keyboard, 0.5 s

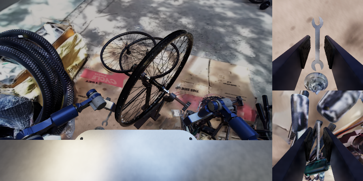R 379 891 296, -2 100 4, 93 0 36, 19. L -189 841 384, 9 98 19, 92 -1 -38, 25. Base. Camera 918, 0 84 54, 100 0 0

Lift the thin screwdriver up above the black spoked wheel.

R> w2 x19 L> x1 B 0 0 -0.1
